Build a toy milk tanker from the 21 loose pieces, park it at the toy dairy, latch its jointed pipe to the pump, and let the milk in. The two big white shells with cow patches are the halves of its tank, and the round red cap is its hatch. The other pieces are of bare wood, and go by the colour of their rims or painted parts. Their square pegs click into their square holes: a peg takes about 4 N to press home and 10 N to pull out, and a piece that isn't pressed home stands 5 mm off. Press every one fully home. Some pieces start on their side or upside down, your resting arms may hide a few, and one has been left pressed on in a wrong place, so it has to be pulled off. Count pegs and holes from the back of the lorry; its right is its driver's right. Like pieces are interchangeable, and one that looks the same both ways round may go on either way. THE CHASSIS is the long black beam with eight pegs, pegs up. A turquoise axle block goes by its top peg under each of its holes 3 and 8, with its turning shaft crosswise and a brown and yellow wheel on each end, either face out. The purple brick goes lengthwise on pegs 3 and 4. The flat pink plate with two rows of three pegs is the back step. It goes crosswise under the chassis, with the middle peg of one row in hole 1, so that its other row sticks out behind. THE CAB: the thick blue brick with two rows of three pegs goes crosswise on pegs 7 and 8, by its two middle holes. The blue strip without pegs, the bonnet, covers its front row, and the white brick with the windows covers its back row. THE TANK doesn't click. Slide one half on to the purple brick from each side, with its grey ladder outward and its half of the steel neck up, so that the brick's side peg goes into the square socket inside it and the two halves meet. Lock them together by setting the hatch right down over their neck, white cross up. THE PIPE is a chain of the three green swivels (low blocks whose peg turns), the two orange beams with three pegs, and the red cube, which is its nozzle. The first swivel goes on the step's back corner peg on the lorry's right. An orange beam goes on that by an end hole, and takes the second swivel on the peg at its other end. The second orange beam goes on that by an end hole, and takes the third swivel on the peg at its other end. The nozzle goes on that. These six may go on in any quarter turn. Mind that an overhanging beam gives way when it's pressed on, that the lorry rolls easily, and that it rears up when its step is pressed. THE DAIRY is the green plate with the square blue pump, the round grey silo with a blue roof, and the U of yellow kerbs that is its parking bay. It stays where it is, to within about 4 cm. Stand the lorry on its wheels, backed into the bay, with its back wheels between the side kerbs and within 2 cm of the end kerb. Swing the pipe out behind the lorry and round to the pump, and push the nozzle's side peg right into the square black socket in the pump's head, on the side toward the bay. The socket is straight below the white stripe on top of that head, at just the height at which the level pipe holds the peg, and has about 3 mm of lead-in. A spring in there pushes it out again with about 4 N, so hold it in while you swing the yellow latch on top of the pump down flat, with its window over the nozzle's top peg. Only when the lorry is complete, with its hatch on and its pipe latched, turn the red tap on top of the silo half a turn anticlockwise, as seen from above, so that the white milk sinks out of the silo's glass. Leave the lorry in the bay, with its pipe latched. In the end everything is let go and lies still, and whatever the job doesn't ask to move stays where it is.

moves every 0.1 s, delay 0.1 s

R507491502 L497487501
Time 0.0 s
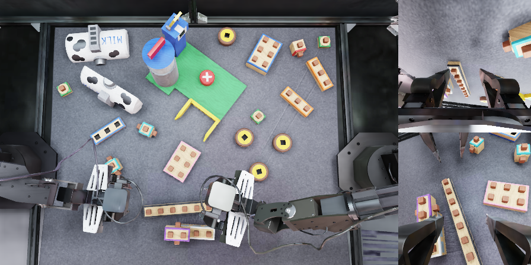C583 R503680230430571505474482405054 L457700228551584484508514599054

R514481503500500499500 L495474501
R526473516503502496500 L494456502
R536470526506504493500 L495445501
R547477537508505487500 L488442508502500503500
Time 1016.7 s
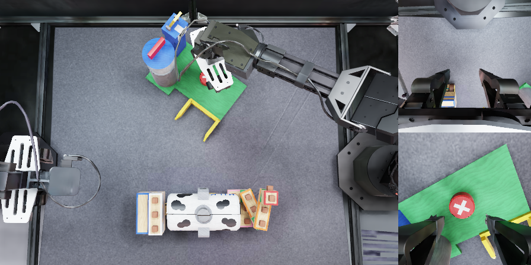C583 R507696313502600500458501591052 L422665244501600498501502600053

R497504498 L503504501
R497504498 L502504502
R497504498 L502504502
R496503497 L502504502
R497503498 L502504502
R498501499 L502504502
R498501499 L503503502
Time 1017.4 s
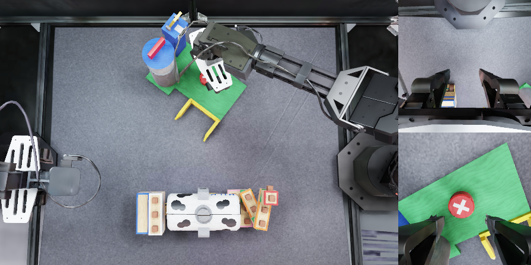C583 R506697312502600499457501590052 L422665244501600498501502600053

L502504502
R499502499 L502504502
L502505502
L503503502
L502504502
L502504502
L502504502
L502504502
L503503502
L502504502
L502504502
R501505499 L502503502
R501508499 L502504502
R502510499 L502504502
R505509499 L502504502
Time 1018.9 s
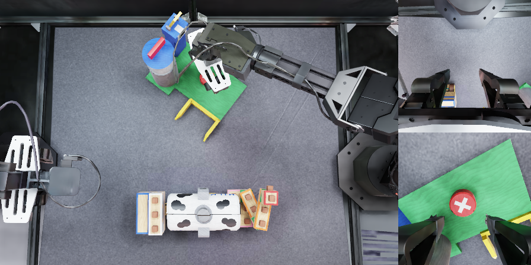C583 R505698312501600500457500590052 L422665244501600498501502600053

R505510498 L502504502
R505510498 L502504502
R505512497 L502504502
R505510498 L503504502
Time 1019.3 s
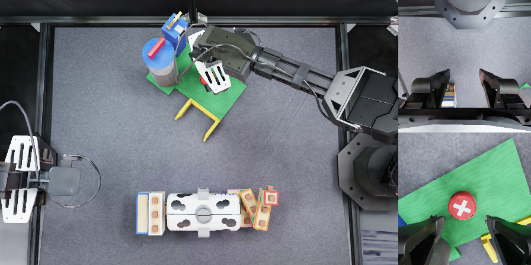C583 R506700312501600500457500590052 L422665244501600498501502600053

R504507498 L502504502
R504504499 L503504502
R504504499 L503503502
R504503499 L502504502
R504504499 L502505502
R504502499 L502504502
R504502499 L502504502
R504503500 L502504502
R504503499 L502504502
R504503499 L502504502
R504502499 L502504502
R503502499 L502504502
R504502499 L502504502
R505505499 L502504502
R506508499 L502504502
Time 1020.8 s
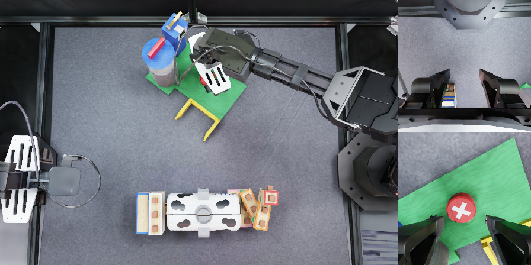C583 R506701312501600500457501590052 L422665244501600498501502600053

R506510498 L502504502
R505512497 L502504502
R505510500 L502504502
R504511499 L502504502
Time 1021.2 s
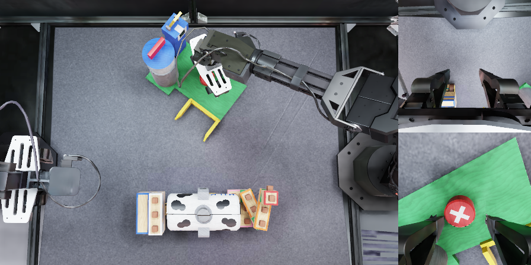C583 R506704312500600500456500590052 L422665244501600498501502600053

R505513498 L502504502
R506511500 L502504502
R505509499 L502504502
R505505499 L502503502
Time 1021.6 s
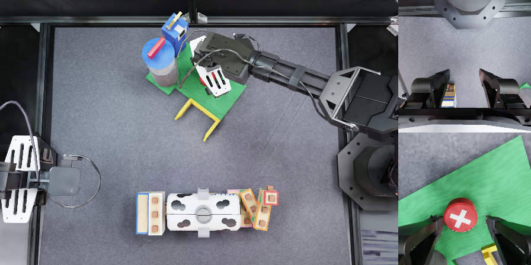C583 R506706312501600500456500590052 L422665244501600498501502600053

R504505499 L501503501
R503502499 L501502501
R504504500 L501502501
R505504499 L501502501
R505504498 L501502501
R505503500 L501502501
R504504498 L502501501
R504502499 L502502501
R504502500 L501502501
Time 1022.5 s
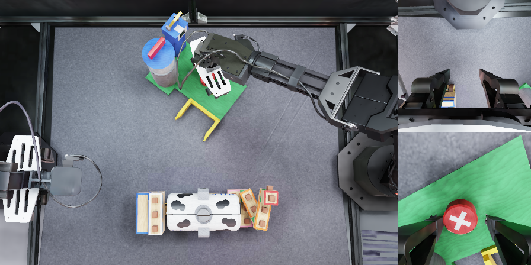C583 R506707312501600500456501590052 L422665244500600498501502600053

R503502499 L501502501
R504502500 L501501502
R503502500 L501502501
R503502500 L501502501
R503502500 L501502501
R502502500 L501502501
R503502500 L502501501
R503501501 L501501501
R502501499
R503502500 L501502501
R503502500500501500460 L501502501
R503501500500501500460 L501502501
R503501500500500499460 L501502501
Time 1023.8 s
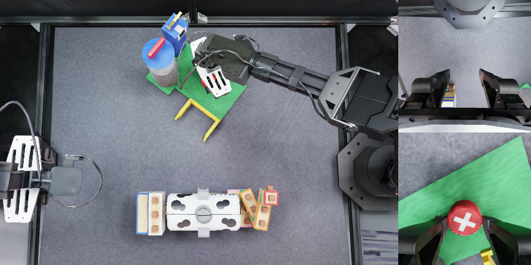C583 R507707312501600500456501590041 L422665244500600498501502600053

R503501499499500499460 L501502501
R503501500500501499460 L501502501
R502501501
R502501500 L501502501
R502501499 L501501502
R502501501
R503501500 L501502501
R502501500
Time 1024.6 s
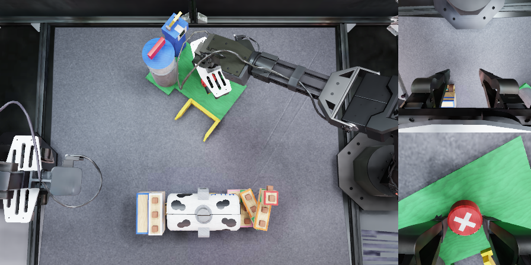C583 R507707312501600500457501590041 L422665244500600498501502600053

hold
R502501500 L501502502
L501501502
hold
hold
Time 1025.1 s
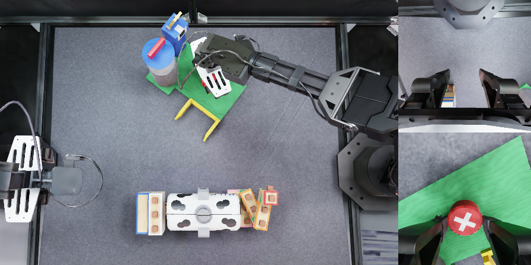C583 R507707312501600500457501590041 L422665245500600498501502600053

R503502500
hold
R502501500
hold
R502501500
hold
hold
R502501499
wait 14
R500488500
R500477501
R498460502
R493443504501500503490
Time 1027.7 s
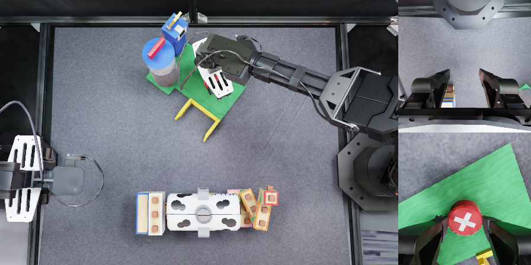C583 R509706310505600498457504590041 L422665245499600498500502600053

R492435505502500504490
R492434504502500505490
R492434504502500505490
R493434504502500504490
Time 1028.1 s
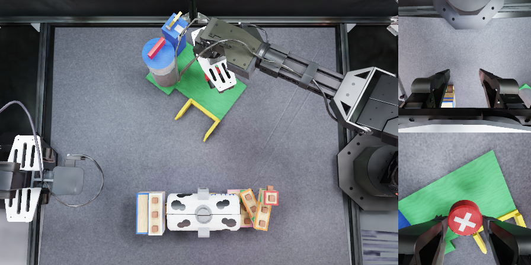C583 R509688310505600498457504590041 L422665245499600498500502600053

R493434503502499504490
R495434501501499504490
R492440483501493504490
R490448465501486504490
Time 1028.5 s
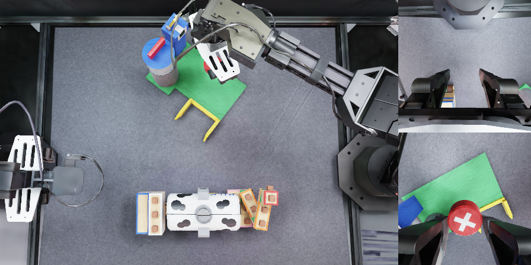C583 R508668310505600498455504589041 L422665245499600498500502600053

R487465444501479504490
R484475431501475504490
R486485426501473503490
R490490426501473502490
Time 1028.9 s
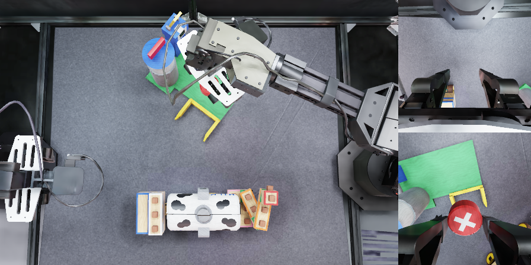C583 R505660288505600499432504573041 L422665245499600498500502600053

R492490428500473503490
R493490427500473503490
R495490428500473503490
R496491426500473503490
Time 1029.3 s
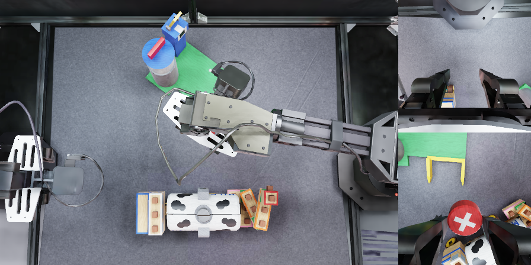C583 R503660265505600500414504550041 L422665245499600498500502600053

R498491426500473503490
R499491426499473503490
R500492432499475503490
R500492438499477503490
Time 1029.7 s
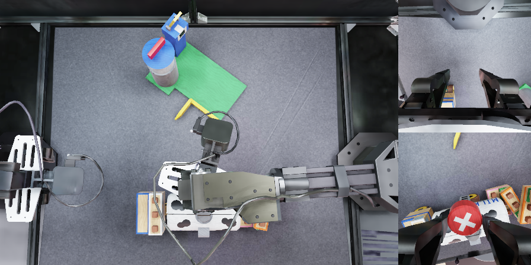C583 R503659236504600501401504515041 L422665245499600498500502600053

R498499459500485503490
R497509474500491503490
R495509489499496502490
R496504496
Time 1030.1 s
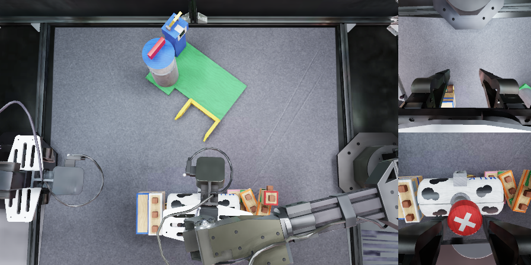C583 R504660225502600502400502501041 L422665245499600498500502600053

R497501497
R496501498
R496502498
R496501497
R496501498
R496500497
R497500497
R496500498
R497500498
R496500498
R496500498
R495505496
R494509494499500502490
R494513492499500502490
R494511492498501503490
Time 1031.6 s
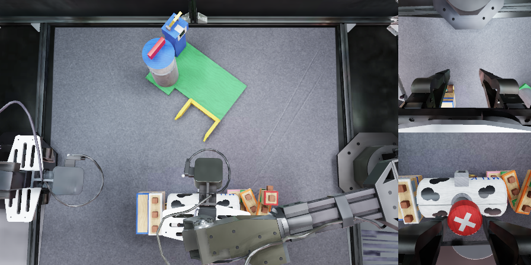C583 R503663225502600501400502501041 L422665245499600498500502600053

R495509493
R496508493
R496506494
R496505494
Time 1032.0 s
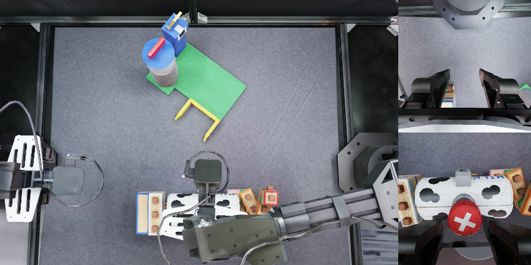C583 R503666224501600501400501502041 L422665245499600498500502600053

R497505495
R497506494
R497507494
R497507495
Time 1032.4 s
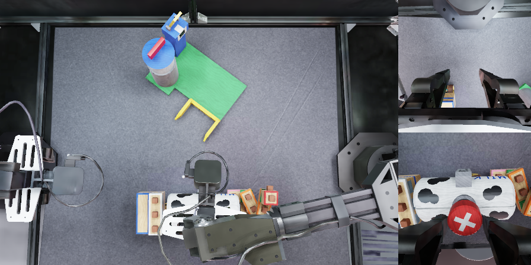C583 R503667224501600501400501502041 L422665245499600498500502600053

R497505495
R497504495
R497502495
R497501495
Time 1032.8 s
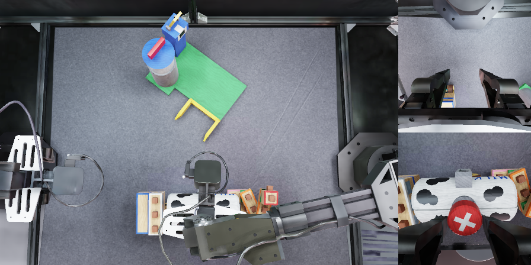C583 R503669224501600501400501502041 L422665245499600498500502600053

R497501495
R496500495
R497500495
R497501495
R497499494
R497500495
R497500495
R496500495
R497500495
R496500495
R497500495
R497500495
R497500495
R497500495
R496500496
R496500495
R497499495
R497500495
R497501494
R497502494
R497502493
R498503494
R498505494
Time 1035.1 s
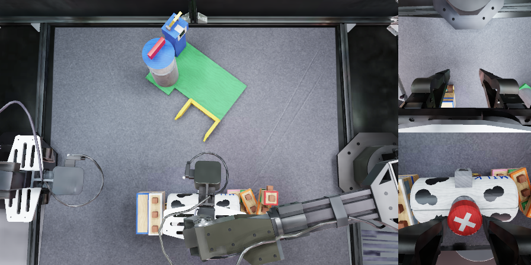C583 R503670224501600501400501502041 L422665245499600498500502600053

R497505495
R498504494
R499504495
R499502495
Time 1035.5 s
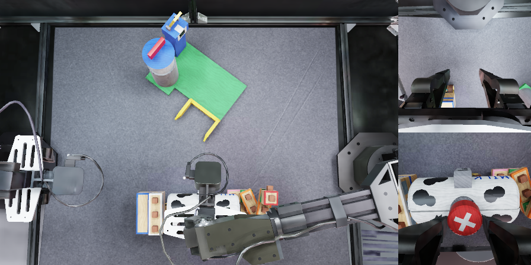C583 R503672224501600501400501502041 L422665245499600498500502600053

R498500496
R498498495
R497498495
R498499496
R498498495
R498498496
R498500496
R498498496
R498498496
R498498496
R498499496
R498498496
R498499496
R498499496
R498498496
R498499497
R498499496
R499498497
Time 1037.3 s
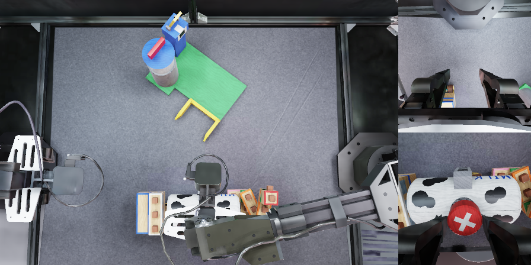C583 R503672223501600500400501502041 L422665245499600498500502600053

R498498498
R498498498
R499499497
R497497498
R498499498
R498498498
R498498498
R498502497
R499506498
R499506496
R500507497
R500508497
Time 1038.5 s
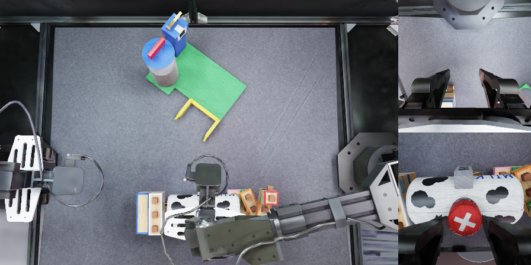C583 R503673223500600500400500502041 L422665245499600498500502600053

R499508497
R500507498
R500504496
R500505496
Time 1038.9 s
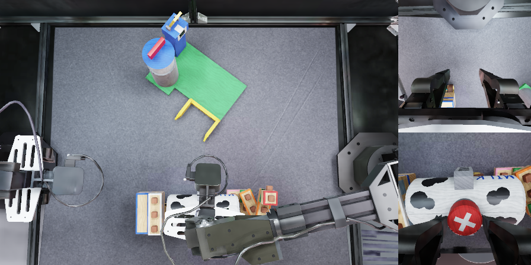C583 R503674223499600501400499502041 L422665245500600498500502600053

R500505496
R501506496
R501505496
R501505496
R499501496
R499502496
R499501496
R498502495
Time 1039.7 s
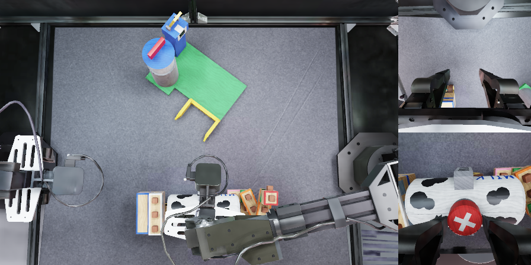C583 R503674223500600501400500502041 L422665245500600498500502600053

R498501496
R498501496
R499502496
R498501496
R498502496
R498501495
R498501495
R499502495
R499503495
R498501496
R499502495
R498501496
R498501496
R499502495
R498501496
R498501495500500501514
R498501495500499500513
R498501496500499500511
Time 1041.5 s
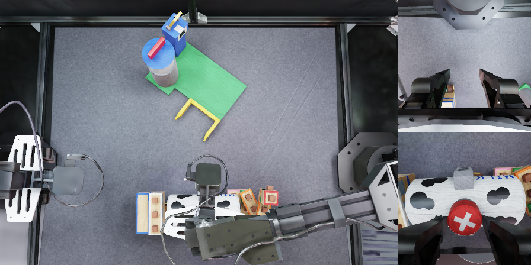C583 R503674222500600501400500502051 L422665245500600498500502600053

R498500497
R497500500
R498500499
R497499500
R497499499
R497500500
R497488500
R497474500
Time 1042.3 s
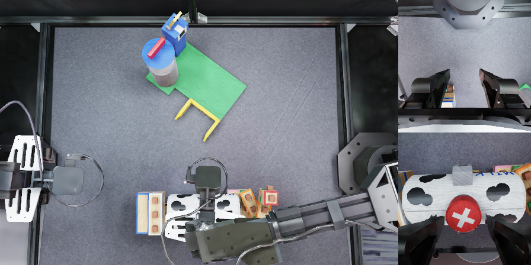C583 R503674222501600501400501502052 L422665245500600498500502600053

R498458500499498501500 L512499495
R501449501499497502500 L524498491
R523459510500483502500 L544496483
R544470520500469502500 L559494477
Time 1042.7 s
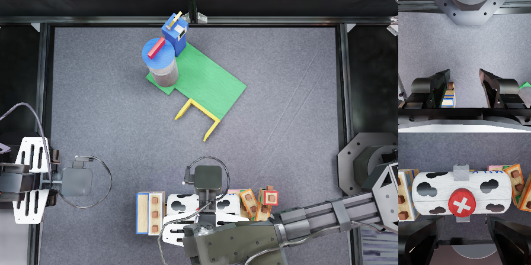C583 R506662222502600501400502493052 L430665243499600498499501600053

R561481526500461502500 L569494473
R566487529500459501500 L572495471500500498500
R568492531500459501500 L573498469
R568496530500459500500 L573498468
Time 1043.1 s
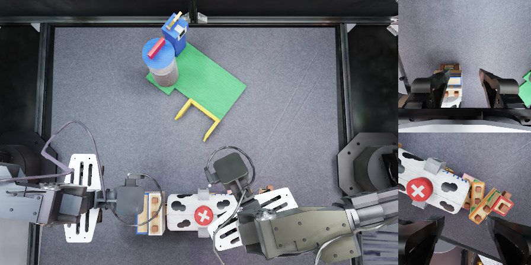C583 R529656230500600501418501443052 L455665234498600499499501600053

R568500529501459500500 L562507471
R569503527500458500500 L552515474
R569506526500458500500 L532519484
R569509525500459499500 L516520490
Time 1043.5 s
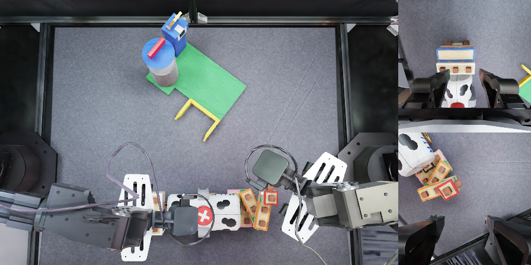C583 R555656239498600501462501408052 L474672227497600499499501600053

R560512522501465499500 L506510495
R551514518501471498500 L500502497
R529521511500484498500 L498499497
R512526505500495497500 L498497497
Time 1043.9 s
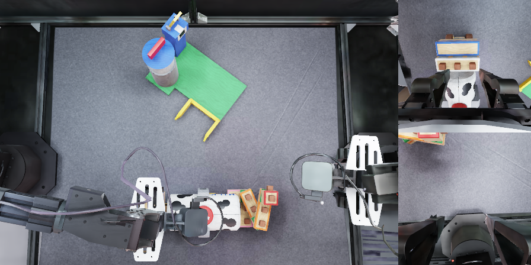C583 R574660245497600502500502400052 L476675226499600499499501600053

R500519501 L497498498
R498510501 L497497498
R498505501 L497497499
R497503500 L497497498
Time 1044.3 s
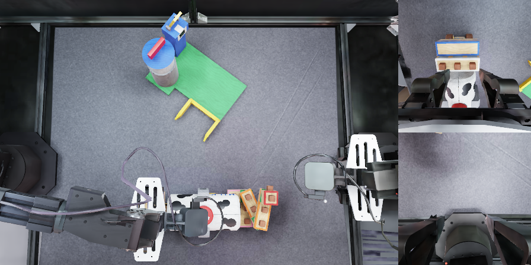C583 R575664245498600502501502400052 L476675226499600499499501600053

R498503501 L496497498
R497504501 L497497498
R497504501 L497496498
R497503501 L497497498
R498503501 L497497497
R498503501 L496498498
R498504501 L497497498
R498503500 L497497498
R497502501 L497497499
R498503501 L497497498
R497503501 L497497497
R498503501 L497497498
R498503501 L496501498
R498503501 L497505498
R498503501 L497505500
R498504501 L498502501
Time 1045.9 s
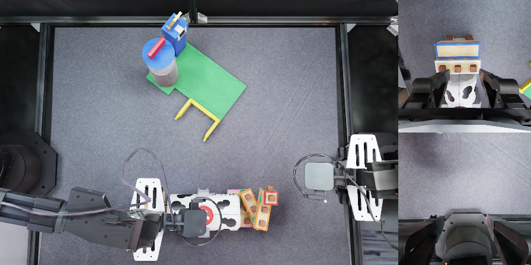C583 R575664245498600502501502400052 L475677226498600499499501600053

R497503501 L498503500
R498504500 L499504500
R497503501 L499505500
R497503500 L499505500
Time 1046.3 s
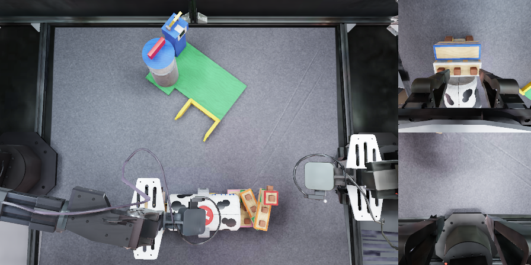C583 R575664246498600502501502400052 L475679226499600499499501600053

R498504501 L499503500
R498503501
R497503500
R497502500
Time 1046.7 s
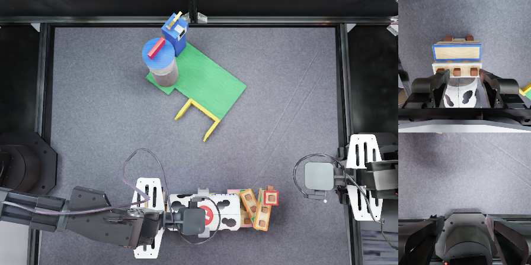C583 R575664246498600502501502400052 L475680226499600499499501600053

R497503501
R498503500
R498503501 L500498500
R498503501
R498503500 L500497501
R498503501
R497503500 L499498500
R497503501
R498503500
R497503501
R497503500
R498503500
R497503501
R498503500
R497503500
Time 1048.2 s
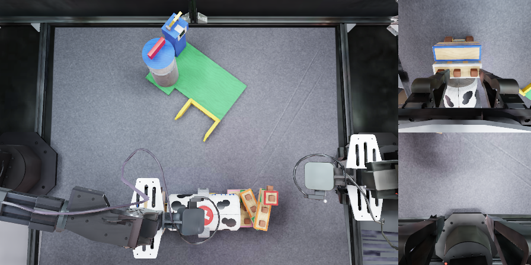C583 R575664246498600502501502400052 L475680226500600499499501600053

R497503500
R498503500
R498503501
R498503501
R498503501 L500500500500499501460
R497502500 L500500501501499500460
R497503501 L500501499500500500460
R498502501 L501500500500500500460
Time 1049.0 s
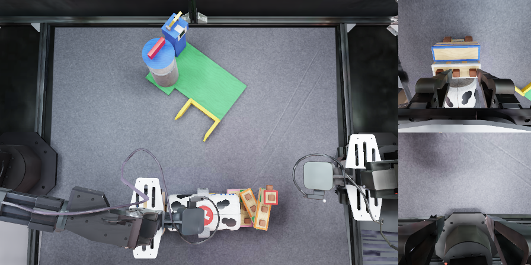C583 R575664246498600502500502400052 L475680226499600499499501600045

R498501500 L501500499500500500460
R498501500
R498502500
R498502500
R498502500
R498502500
R498501499
R498501500
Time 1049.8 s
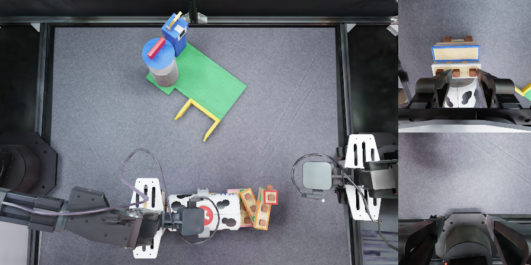C583 R574665246499600502500502400052 L475680226499600499499501600045

hold
hold
hold
hold
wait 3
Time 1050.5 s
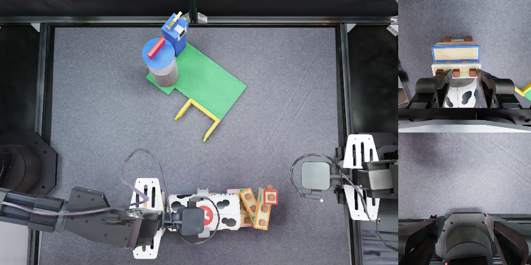C583 R574665246500600502500502400052 L475680226499600499499501600045

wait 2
L502500506500506500490
L503500513500512500490
L503501520500516500490
L503501521500519500490
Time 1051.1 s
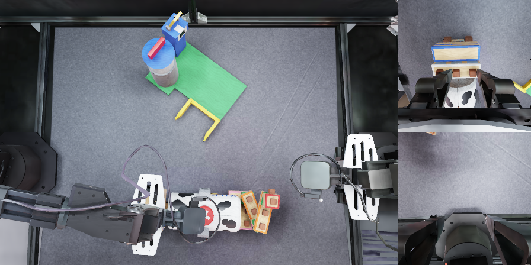C583 R574665246500600502500502400052 L476680229499600500511500599045

L504500522500519500490
L502500521500519501490
L502500522500518501490
L501500522500519501490
